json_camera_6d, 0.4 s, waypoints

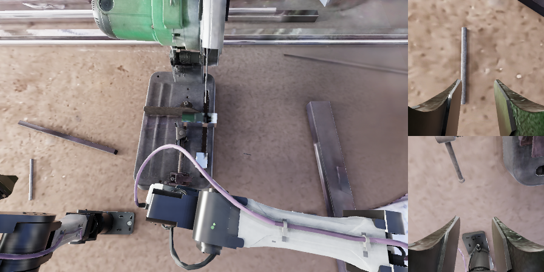R -8 197 535, -23 26 94, 22 -92 31, 36. L -599 132 603, -19 -49 85, 96 -26 7, 37. Camera 738, -1 -33 -94
{"right": {"position": [-0.008, 0.197, 0.535], "rotation": [-0.946, -0.282, -0.157, 0.224, -0.923, 0.312], "gripper": 0.036}, "left": {"position": [-0.599, 0.132, 0.603], "rotation": [-0.185, -0.831, -0.525, 0.964, -0.258, 0.068], "gripper": 0.037}}

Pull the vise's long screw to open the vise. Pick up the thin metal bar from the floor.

{"right": {"position": [-0.051, 0.230, 0.562], "rotation": [-0.973, -0.119, -0.195, 0.049, -0.942, 0.331], "gripper": 0.036}, "left": {"position": [-0.612, 0.152, 0.625], "rotation": [-0.142, -0.776, -0.615, 0.971, -0.229, 0.065], "gripper": 0.036}}
